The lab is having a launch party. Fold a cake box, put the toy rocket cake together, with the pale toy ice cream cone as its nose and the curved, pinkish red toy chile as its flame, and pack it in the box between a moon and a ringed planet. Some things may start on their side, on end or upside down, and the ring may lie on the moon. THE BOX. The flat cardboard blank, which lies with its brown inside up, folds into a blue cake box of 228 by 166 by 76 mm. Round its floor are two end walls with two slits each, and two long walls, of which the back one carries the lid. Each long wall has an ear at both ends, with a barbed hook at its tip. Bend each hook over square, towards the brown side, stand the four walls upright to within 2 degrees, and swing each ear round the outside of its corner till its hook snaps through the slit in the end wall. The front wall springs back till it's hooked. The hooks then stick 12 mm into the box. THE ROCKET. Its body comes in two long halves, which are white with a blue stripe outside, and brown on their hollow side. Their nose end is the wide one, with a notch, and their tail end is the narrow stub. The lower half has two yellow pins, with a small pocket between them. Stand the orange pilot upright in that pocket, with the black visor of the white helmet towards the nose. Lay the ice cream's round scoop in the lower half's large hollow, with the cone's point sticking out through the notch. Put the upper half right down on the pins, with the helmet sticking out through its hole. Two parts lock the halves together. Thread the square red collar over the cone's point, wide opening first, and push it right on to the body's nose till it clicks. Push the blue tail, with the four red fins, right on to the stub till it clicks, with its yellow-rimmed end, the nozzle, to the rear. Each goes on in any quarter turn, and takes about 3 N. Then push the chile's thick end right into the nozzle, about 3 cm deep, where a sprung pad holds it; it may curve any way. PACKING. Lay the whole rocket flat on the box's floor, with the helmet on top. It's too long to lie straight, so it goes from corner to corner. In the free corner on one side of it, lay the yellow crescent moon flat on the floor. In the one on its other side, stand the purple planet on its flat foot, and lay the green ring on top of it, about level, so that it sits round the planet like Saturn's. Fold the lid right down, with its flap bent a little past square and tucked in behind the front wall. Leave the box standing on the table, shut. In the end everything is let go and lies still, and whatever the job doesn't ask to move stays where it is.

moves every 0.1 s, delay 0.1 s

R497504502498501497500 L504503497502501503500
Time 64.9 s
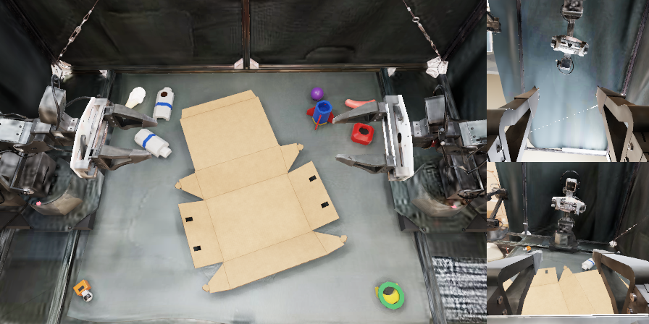C564 R533632325400498499501512401061 L454630324600497497503509600062

R495509504496502494500 L507507494504502506500
R491516507492503489500 L514513489507504511500
R488517510489504487500 L518513484509506514500
R487518510487505485495 L519515481511508516495
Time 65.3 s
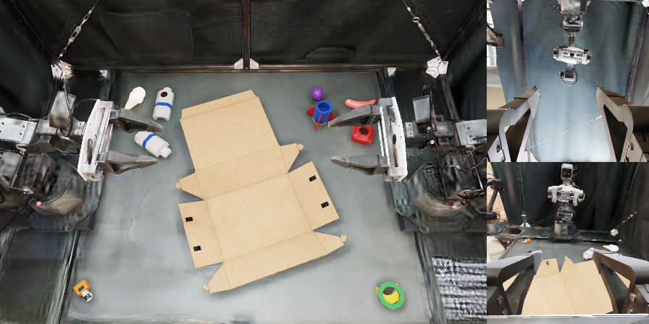C564 R532638327400508501499506400061 L457634322600507495505503600062

R487519510487506485495 L519516481512508516495
R489519509487506485500 L517516482512508515495
R490518508487506486500 L516516482512508514500
R491518507486506486500 L514517483512508514500
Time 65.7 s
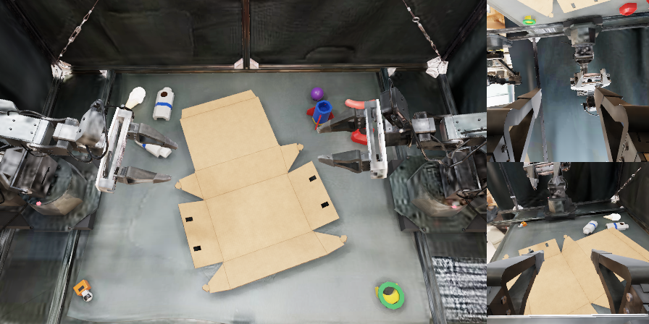C564 R529647330404529505492491401056 L462643317595529489514492599056

R492518506486506486500 L513516484513508514500
R494517505486506487494 L512516485513508514500
R495517504486506487494 L511515485513509514500
R496516503486507487495 L510516486513508514494
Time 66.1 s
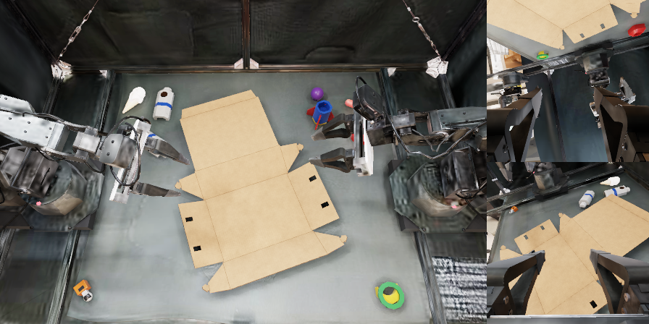C564 R527657332412548506481477405052 L466651312586549486527481594055

R496515502487507487500 L509515487512508514494
R497515501487506487500 L507514487512508513495
R498514501488506487500 L507514488512508513500
R499514500487507487500 L506513488513508512500
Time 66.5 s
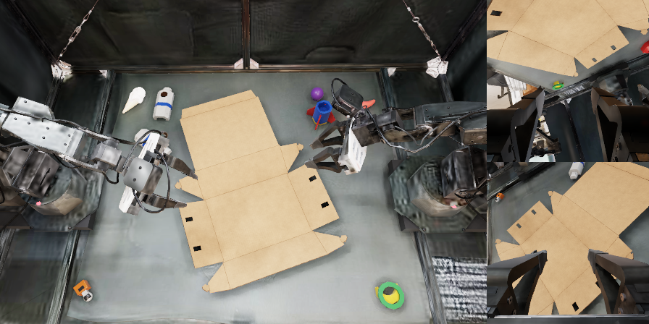C564 R528665333424564504467467412049 L468659309573567487540473588049

R499513499487507487500 L505513489513508512500
R500512498487507487494 L505512490514509512495
R500511497487507487494 L504512491514509512495
R500510496487507487495 L503512492513508512500
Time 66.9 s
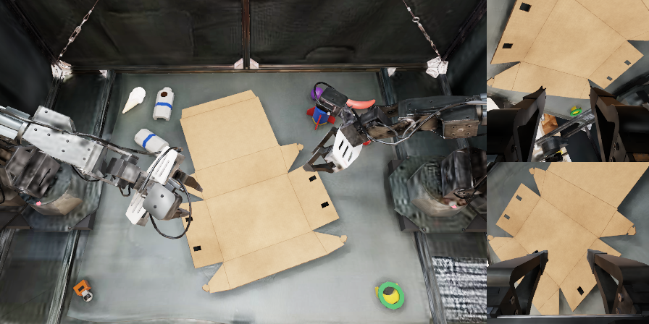C564 R529672332437578499452461421045 L468667306558581493554468578045

R501510495487507487500 L503510492513508512500
R501508495487508487500 L503510493514508512500
R501507495487508487500 L502509493514508512500
R501505494487507488500 L502508494514508512494
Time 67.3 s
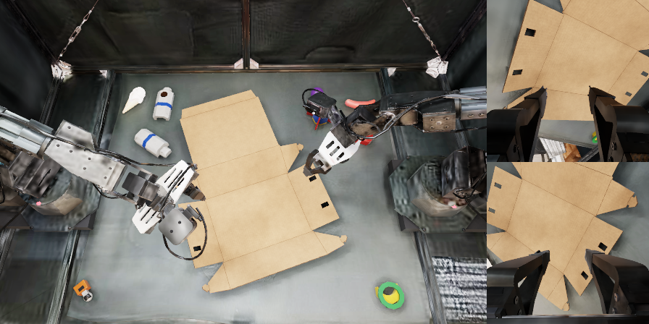C564 R531678330453588491437459434042 L468674305542591503567466566044

R502505494487507488500 L502507494514508511494
R502504493487507487494 L501506494514508511495
R502502492487507487494 L501505495514508511500
R500499496492505493500 L502500496509505506500
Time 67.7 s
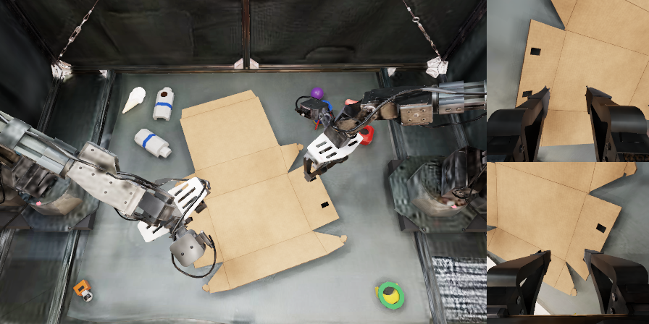C564 R534682327468593480424462447038 L467679304527595516579468553038

R500498496492505493500 L501499495508505506500
R499498495491505492500 L502499496509505506500
R499497495492504493500 L502498495508504505500
R499496495492504493500 L501498494509505506500
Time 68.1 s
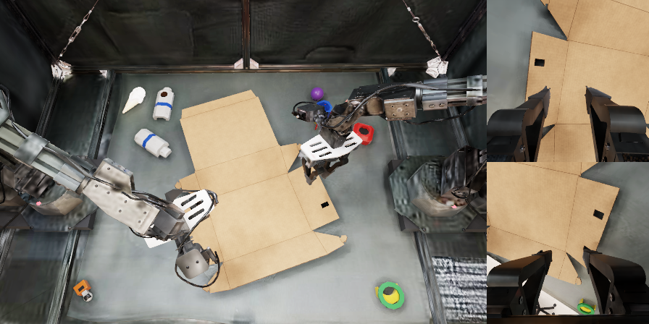C564 R535684325478593472417467456036 L467682304517595526585472545037

R500496494491505492500 L501498495510506507500
R499496495492505493500 L501498496509505506500
R498495496493504494495 L501496495508504504495
R498495496494503495495 L501495496507503504495
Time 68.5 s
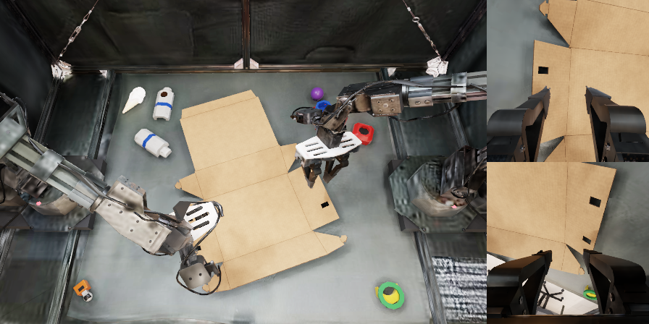C564 R536685323487592463411473464035 L466684303509593536590477537036

R498494498496502497500 L502493496504503502500
R498494499 L502492497
R497494501 L504491497
R496493500 L504491497
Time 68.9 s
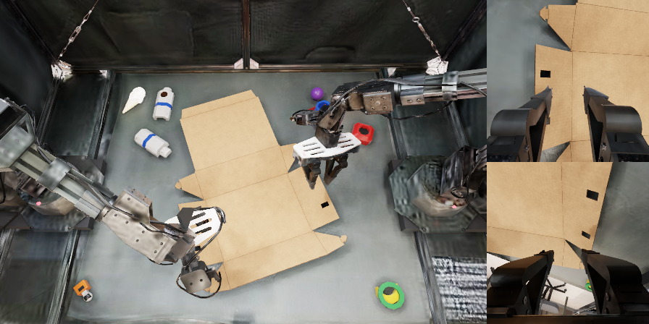C564 R537685322491591460409476467032 L466685303506591540592479533033

R496493500 L503491496
R496493500 L503492497
R497494500 L502492497
R498496500 L502494498
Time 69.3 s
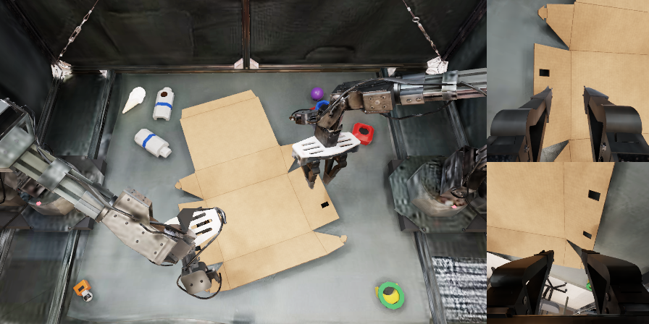C564 R536684322491591459409476467032 L466684302507591541592479533033

R499497500 L500495499
R499498501 L501496500
R499498500 L500498500
hold
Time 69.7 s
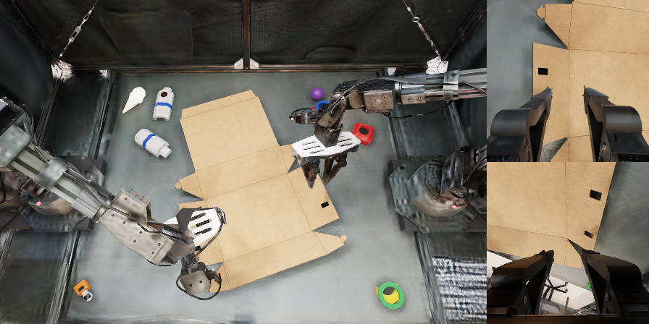C564 R536684322490591460409475467032 L467683302508591540592478532033

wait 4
R504505502503501502500 L496505498497501498500
R506509503507502503500 L494509496493502497500
R515519505512504504500 L487518494488503496500
R520526506516504505500 L482524492484504495500
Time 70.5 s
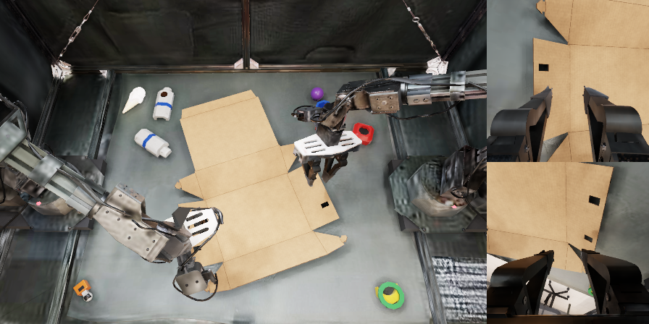C564 R536684324485592465409473469032 L466684301512593535592476532033

R522530505518504505500 L481528493482504494500
R522530505518504505500 L481530494481504494500
R515532503513502503500 L487531499486502496500
R508533501509500502500 L494532503492500498500
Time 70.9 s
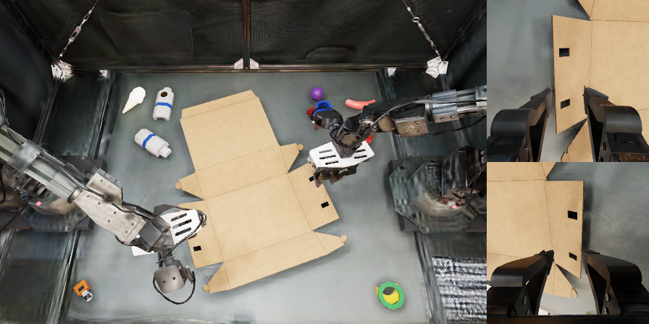C564 R542693327476596486409473470032 L460692297521597514592475531033

R505532498505499500500 L499531505497499500500
R503530496502498498500 L501530506
R504525496501498497500 L500526507500498503500
R504520497500498497500 L499521508500498503500
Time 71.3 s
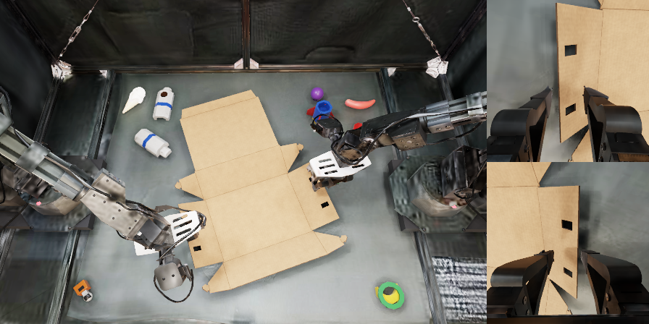C564 R541701327473596492409472469032 L461700296525597508591474531033

R504514495500498497500 L500515509501498503500
R502510495500498497500 L501511508501498502500
R497503493500498497500 L506504509500499503500
R492497492501499496500 L511498510500499504500
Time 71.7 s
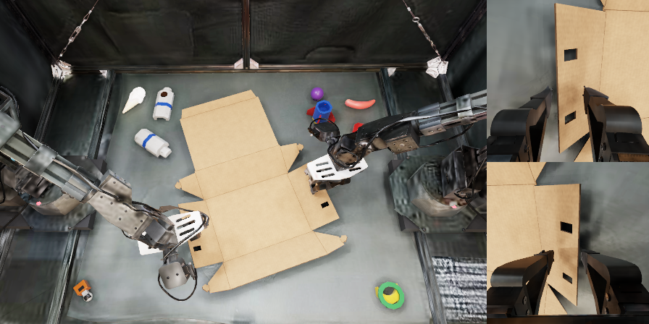C564 R540703327474596491409472469032 L462702297524597508592475531033

R489491492501498495500 L513494511499498506500
R487488492502498495500 L516490511499497505500
R483488491502498494500 L519490513498497506500
R481489490503497493500 L521491514498497507500
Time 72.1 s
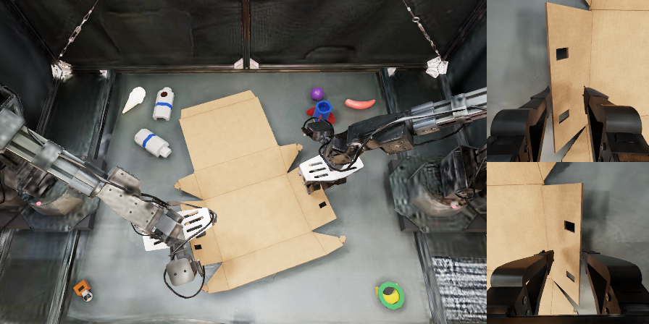C564 R537700325480598493407479469032 L465699298518598507593481530033

R481492489503497491500 L522494515497497509500
R482495490503497491500 L521497514497497509500
R487497492503498494500 L516500512498497507500
R489500493503498495500 L514502511498497506500
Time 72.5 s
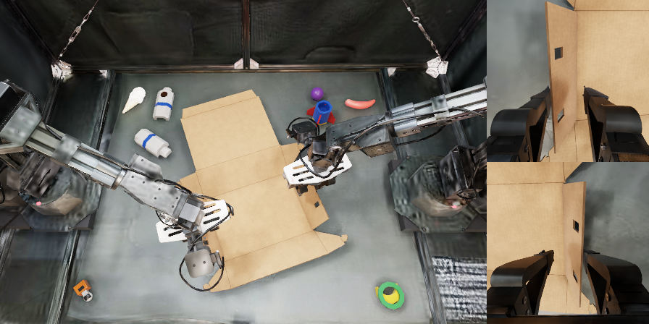C564 R531696323489599496406489468032 L471695300509600503594491531033

R489501493502498495500 L514502511498498505500
R489500493502498495500 L513503512498498505500
R490501493502498496500 L513503511499498504500
R492501494501498497500 L510503510499498503500
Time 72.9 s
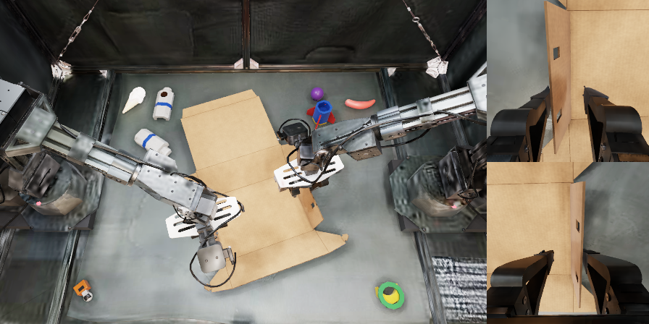C564 R528696322496600498405495468032 L474694301503600501595497531033

R491501494501499498500 L510504510499498503500
R491501494501499497500 L511504510499498503500
R491502493502498498500 L512504510499498503500
R494502494 L509504510499498502500
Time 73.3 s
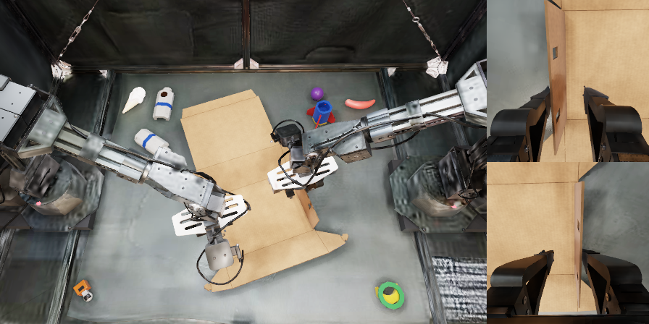C564 R526696322499600499405499468032 L476694302499600500595501532033

R496501495 L506504509
R497501495 L505504508
R497501496 L505504508
R497501496 L505504508
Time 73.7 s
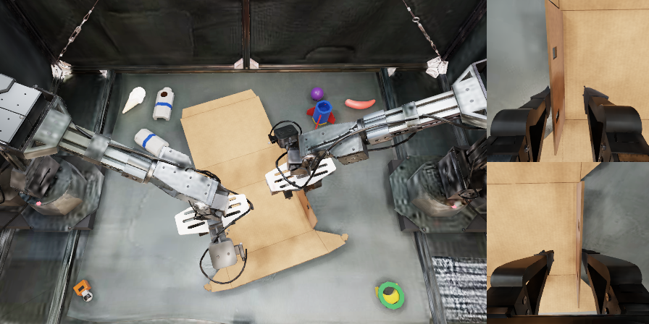C564 R525696322500600500405500467032 L477694302498600500595502532033

R497502496 L504503506
R498501496 L502502504
R499501497 L501501502
R499501498 L501501502
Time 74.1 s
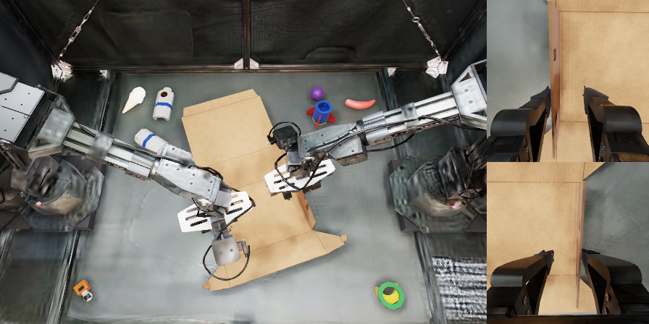C564 R525696321500600501406500467032 L478695304498600499594502533033

R500501498
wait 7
R503500501 L498500499
R505500502 L495500498
R508500503 L492499497
R511499504 L489499497
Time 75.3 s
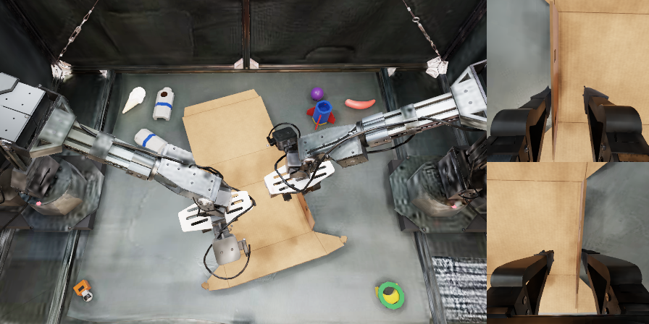C564 R525696320499600500406499466032 L478695304498600499594502533033

R510492505 L490490495
R509485505 L491482494
R508478505 L492476494
R506473504 L494471493
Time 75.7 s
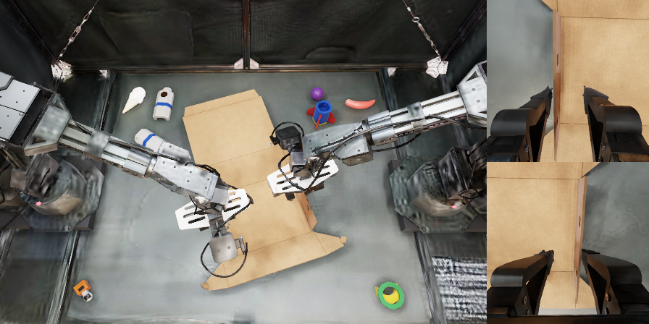C564 R526694320499600500406499467032 L476693305498600500594502533033

R507475496501495500500 L498474495500495498500
R509479488502490501500 L500481497501490497500
R514487478504484502500 L502489499502486495495
R517491474505481503500 L503493500502483494495
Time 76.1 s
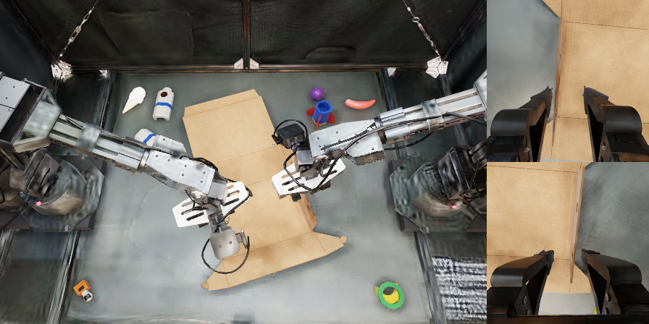C564 R528687316499600500409499460032 L477688306500600502591500541032

R522496473505480503500 L503495499502482493495
R524497475505480503500 L503497500502482493500
R525499478505480503500 L501499499502482493495
R526499480505479503500 L501499499501482492500
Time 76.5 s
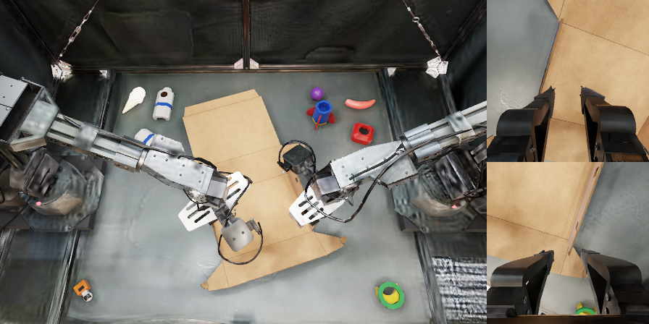C564 R534685305493600504421497438032 L480687309508600506578490562026

R526500481504479503500 L501499498500482492500
R526500482505480503500 L501498497500483492500
R524501485505480504500 L501498497500483492495
R523503487505480504500 L501498496499484491495
